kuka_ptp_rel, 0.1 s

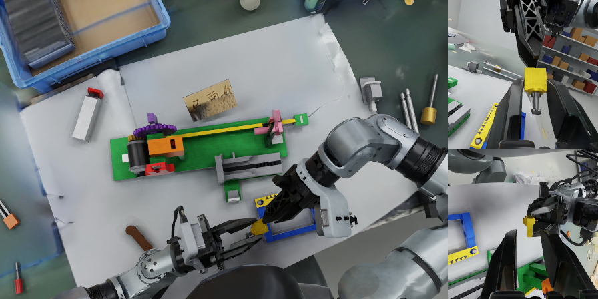R joints -58 -79 48 -14 26 -61 67, 141 -71 176, -38 70 -61, 22 71 67, 21. L joints -49 65 -98 -28 -59 -42 -18, 130 -38 154, 7 -98 20, -95 0 32, 22. Camera 155 4 824, 17 -5 -98, -30 -95 0

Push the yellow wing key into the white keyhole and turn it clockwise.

R: PTP_REL {A1 0.06, A2 0.34, A3 -0.01, A4 -0.10, A5 -0.44, A6 0.30, A7 -0.22}
R: GRIP(22.0)
L: GRIP(0.0)
